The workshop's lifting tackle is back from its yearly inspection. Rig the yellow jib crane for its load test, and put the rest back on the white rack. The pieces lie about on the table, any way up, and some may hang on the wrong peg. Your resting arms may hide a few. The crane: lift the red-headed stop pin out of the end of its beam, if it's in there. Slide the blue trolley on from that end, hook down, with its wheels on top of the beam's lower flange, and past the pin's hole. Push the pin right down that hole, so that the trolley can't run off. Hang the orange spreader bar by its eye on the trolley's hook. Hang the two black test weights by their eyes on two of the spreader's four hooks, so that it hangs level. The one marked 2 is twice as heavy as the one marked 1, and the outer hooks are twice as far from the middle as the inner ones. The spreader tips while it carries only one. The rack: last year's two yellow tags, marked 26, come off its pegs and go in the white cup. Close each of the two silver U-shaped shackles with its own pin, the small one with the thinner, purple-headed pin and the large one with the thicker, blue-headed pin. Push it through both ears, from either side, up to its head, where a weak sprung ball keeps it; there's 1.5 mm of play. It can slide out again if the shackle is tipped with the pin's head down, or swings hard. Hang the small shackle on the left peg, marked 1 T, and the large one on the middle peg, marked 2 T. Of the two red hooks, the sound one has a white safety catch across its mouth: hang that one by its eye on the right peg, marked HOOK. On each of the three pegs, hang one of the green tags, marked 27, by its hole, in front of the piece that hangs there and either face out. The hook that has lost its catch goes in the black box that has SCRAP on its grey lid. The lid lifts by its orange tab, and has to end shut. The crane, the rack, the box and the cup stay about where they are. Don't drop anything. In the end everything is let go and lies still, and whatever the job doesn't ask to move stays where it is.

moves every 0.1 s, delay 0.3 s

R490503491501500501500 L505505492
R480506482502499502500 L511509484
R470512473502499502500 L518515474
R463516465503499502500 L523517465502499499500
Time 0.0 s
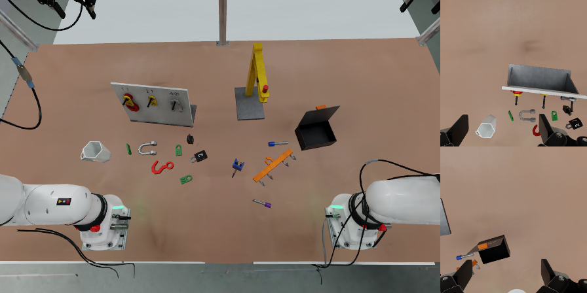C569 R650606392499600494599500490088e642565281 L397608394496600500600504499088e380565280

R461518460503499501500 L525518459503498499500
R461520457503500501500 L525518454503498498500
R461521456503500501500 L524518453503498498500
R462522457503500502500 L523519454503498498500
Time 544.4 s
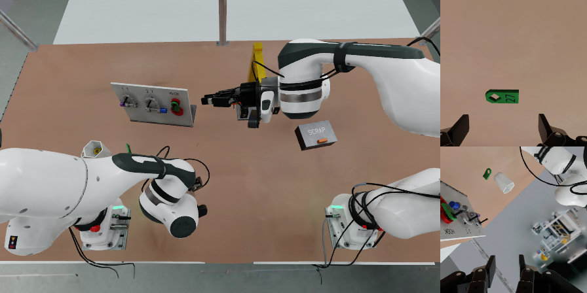C569 R489637340403524506480435426034e626564268 L462719290481585549407501463087e403567262

L507502503
L506502503
L506502503
L506502503
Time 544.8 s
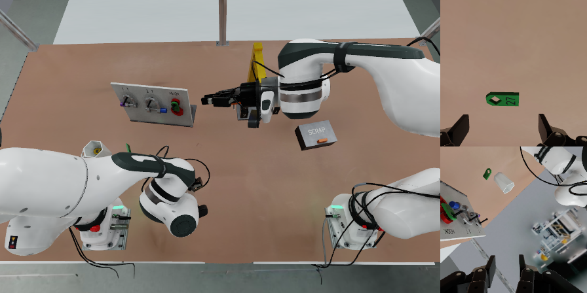C569 R489637340403524506480435426034e626564268 L462719290482586548407501462087e403567262

L506502503
L506502503
L506502503
L505502502
L504502501
L502502499
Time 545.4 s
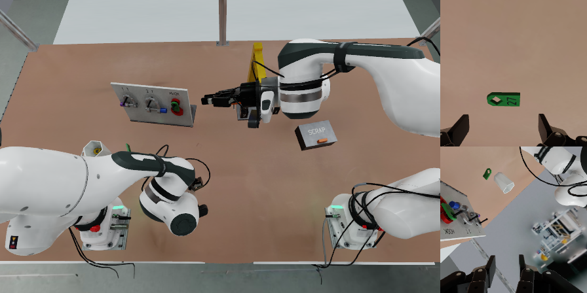C569 R489637340403524506480435426034e626564268 L463719290482586547407501463087e403567262

L502503499
L502503499
L502503499
L502503500
L502503500
L501503500
L501503500
L501503500
L501503500
L500509503
L498514507
L497520510
L496524512499500501500
L497524514
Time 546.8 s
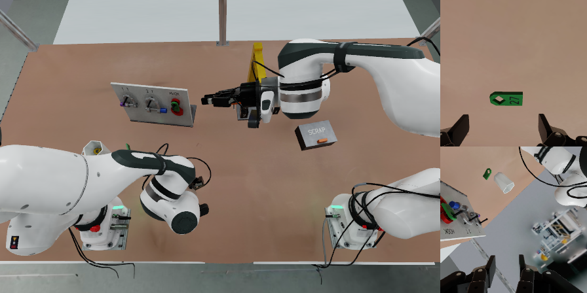C569 R489637340403524506480435426034e626564268 L463719291482587547407501463087e403567262

L498519513
L500516513
L502513512503502499500
L502513511503502499500
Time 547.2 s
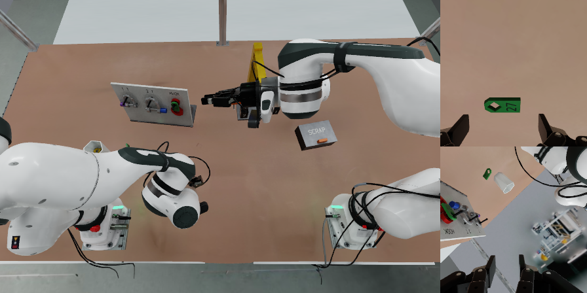C569 R489637340403524506480435426034e626564268 L462724292481588544408499462087e406568263

L502512510503501498500
L502512510503501499500
L501512510
L502510510
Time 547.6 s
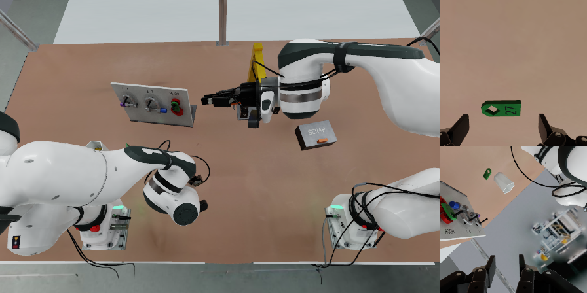C569 R489637340403524506480435426034e626564268 L461727294481588544407498463087e409569264

L502510509
L502508508502500498500
L503507508502500498500
L502506507502500498500
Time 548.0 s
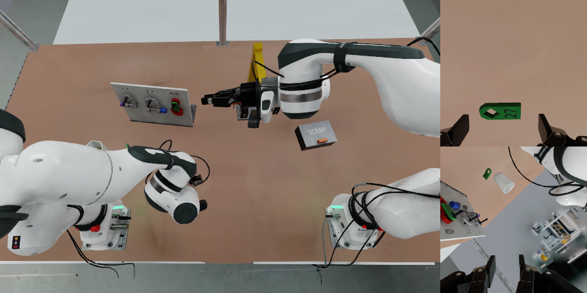C569 R489637340403524506480435426034e626564268 L461729294480588544407498463087e411570264

L502505507503501498500
L502505507503501499500
L502505506503501499500
L502505506503500499500
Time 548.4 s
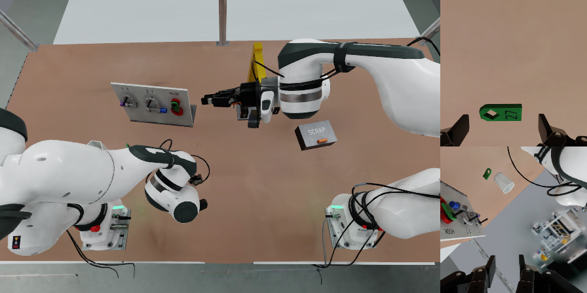C569 R489637340403524506480435426034e626564268 L461729295481588544407498463087e411570265

L502505506503500499500
L502505506503500499500
L501505506503500499500
L501505506503500499500
L501505505
L502504505
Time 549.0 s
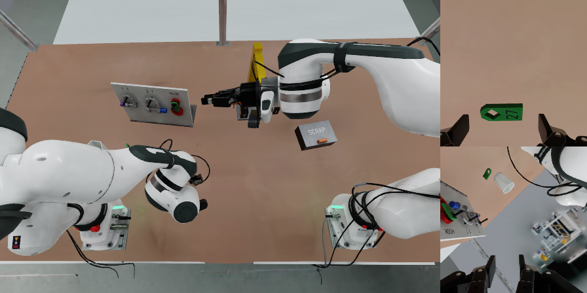C569 R489637340403524506480435426034e626564268 L461729295481588544407499463087e411570265

L502503505
L502503503
L501502502
L501502502
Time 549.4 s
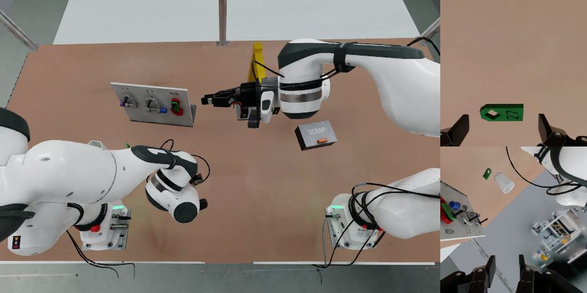C569 R489637340403524506480435426034e626564268 L461730296481587545407499463087e412571265

L501501502
L501501502
L501501502
L501501502
L501501502
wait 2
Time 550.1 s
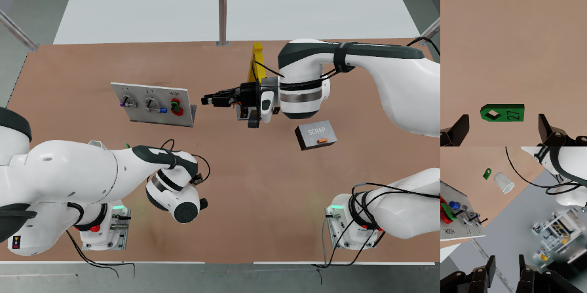C569 R489637340403524506480435426034e626564268 L461730296481587545407499463087e413571265

hold
hold
hold
hold
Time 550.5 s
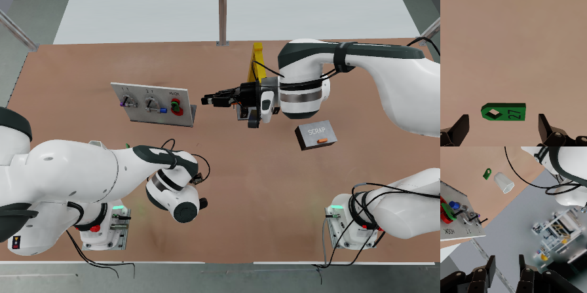C569 R489637340403524506480435426034e626564268 L461730297482587546407500463087e413571265

hold
hold
hold
L500500500500500500460
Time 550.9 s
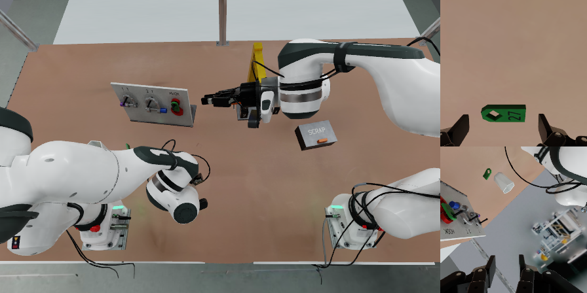C569 R489637340403524506480435426034e626564268 L461730296482587546407500463087e413571265

L500500500500501500460
L500496500500501500460
L500492500500500500460
L500481499500500500460
L499471499499500500460
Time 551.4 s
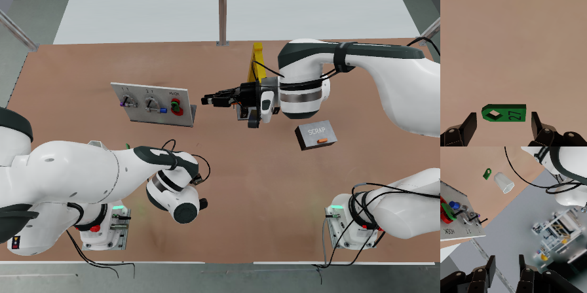C569 R489637340403524506480435426034e626564268 L461730297482587546407500463057e413571265

L497465499499500500460
L495462498499500501460
L492469497
L488478494
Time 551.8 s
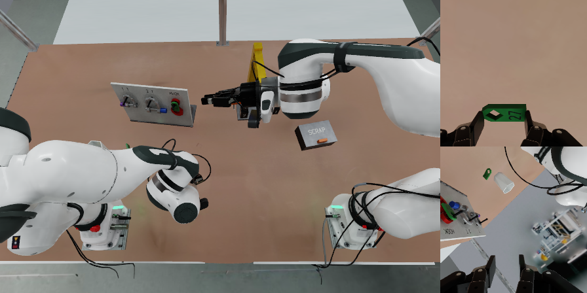C569 R489637340403524506480435426034e626564268 L463728297483587547407501464055e412570265

L486486493
L485490492498499503490
L485491492498499503490
L486491492498499503490
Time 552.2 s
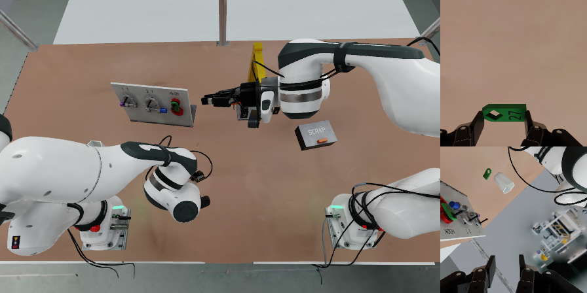C569 R489637340403524506480435426034e626564268 L465722298485587547407503464055e406568264

L487491492498499503490
L487491493498499502490
L487491493498500502490
L487491493498500502490
L487491493498500502490
L488490493
L488490493
L490490494
L491491495
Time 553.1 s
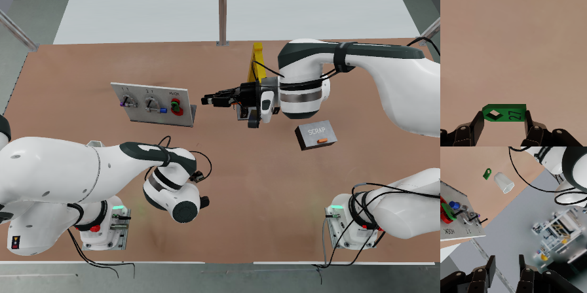C569 R489637340403524506480435426034e626564268 L464722298484587547407502464055e406568264

L491491496
L492492496
L492492496
L492492496
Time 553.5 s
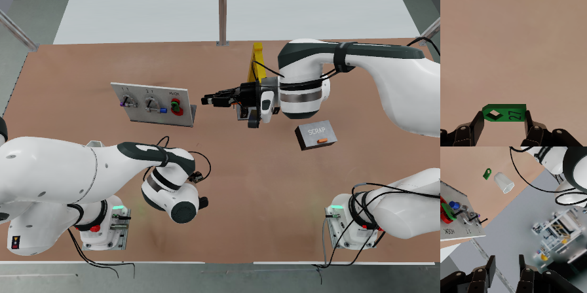C569 R489637340403524506480435426034e626564268 L463722297484587547407502464055e405568264

L492492496
L492492496
L493492497
L495494498
L497496499
hold
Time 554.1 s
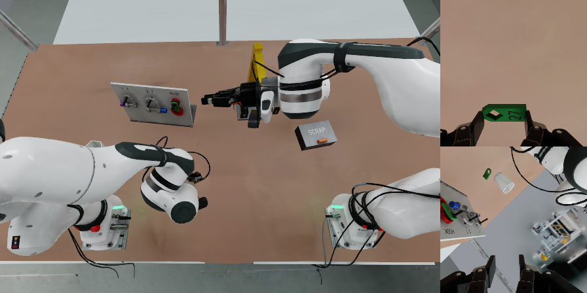C569 R489637340403524506480435426034e626564268 L462721297483587546407501464055e403567264

hold
hold
hold
L499499503502497499490
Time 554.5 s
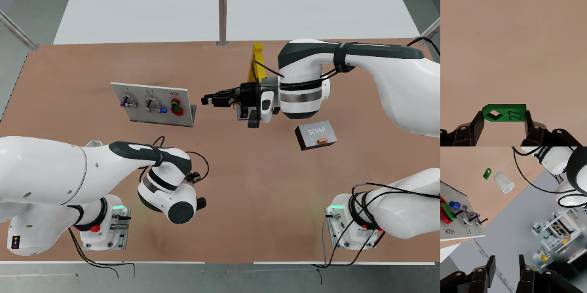C569 R489637340403524506480435426034e626564268 L461719296483587546407501464055e401566264

L498498505505495497490
L496493511510491492490
L494489515515488488490
L492485521518487486490
L490482523519487485490
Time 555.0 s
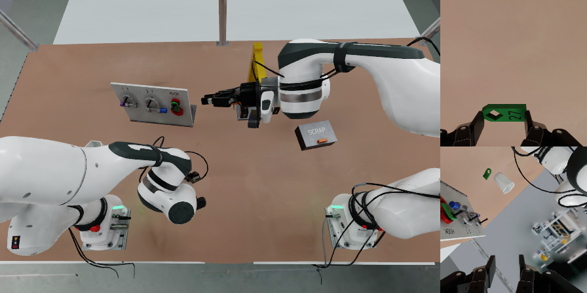C569 R489637340403524506480435426034e626564268 L460719297482586547408503460055e401566264

L490480526519488485490
L490479527519488484490
L489478529519488484490
L488477531519488484490
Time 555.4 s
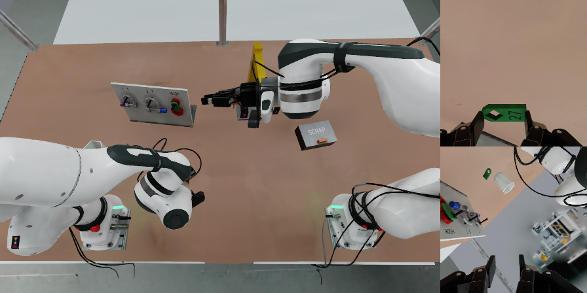C569 R489637340403524506480435426034e626564268 L456715303483579559417521449055e398565264

L488477533519488483490
L487477535519488483490
L486477537519488483490
L485477539519488484490
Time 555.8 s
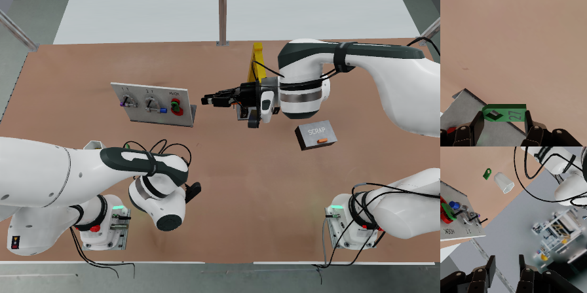C569 R489637340403524506480435426034e626564268 L452710311483570569427538443055e395565264

L485477541518488484490
L485477541518489484490
L485478542518489483490
L484478542519489483490
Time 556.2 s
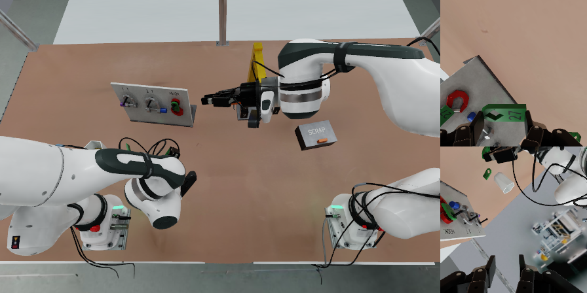C569 R489637340403524506480435426034e626564268 L445702322480556580444561444055e393564264

L484478541519489483490
L484479541519489484490
L485481540519490484490
L485483541519490484490
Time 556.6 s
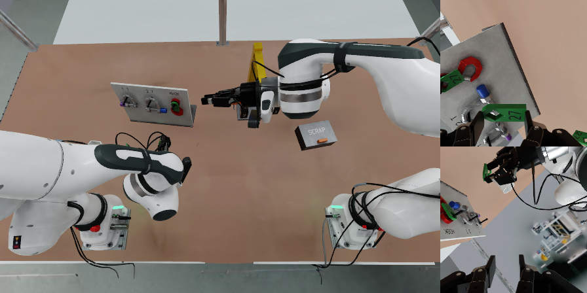C569 R489637340403524506480435426034e626564268 L438696332475545586459575448055e392564265

L485485540519490485490
L486488539519490486490
L494494531515494489490
L499497528513495491490
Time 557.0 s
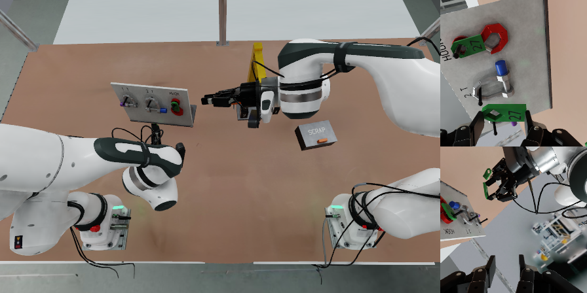C569 R489637340403524506480435426034e626564268 L430688343467532589480590460055e392564266

L502498527513496492490
L504498527513496492490
L504499527512497493490
L506503527509499495490
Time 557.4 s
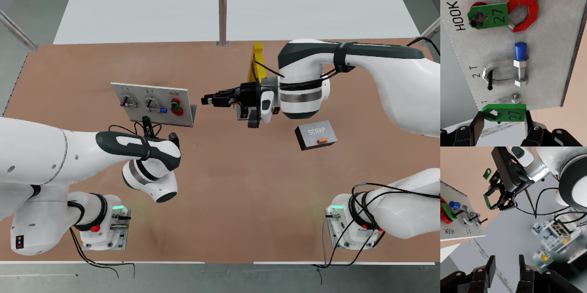C569 R489637340403524506480435426034e626564268 L424684348461525588491595469055e393564268

L508505526507501497490
L509506525505503498490
L510506522504503498490
L510506521504503498490
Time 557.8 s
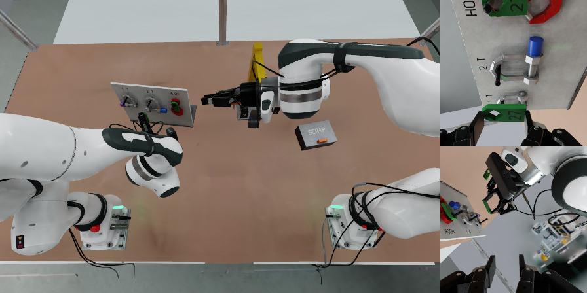C569 R489637340403524506480435426034e626564268 L421683352456520588497597476055e396565269

L510507521503504498490
L511507520503504498490
L511508519503504498490
L511509518502504497490
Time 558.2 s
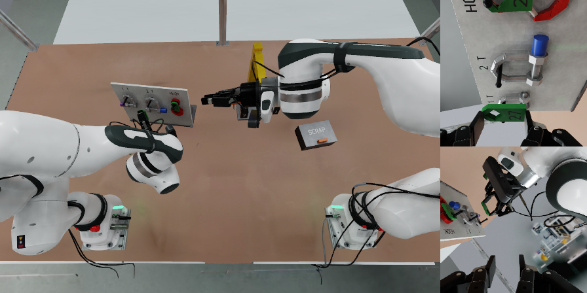C569 R489637340403524506480435426034e626564268 L420683354456519588497597478055e397566270

L512509517502504497490
L513509516502504497490
L513509515502504498490
L513509514502504498490
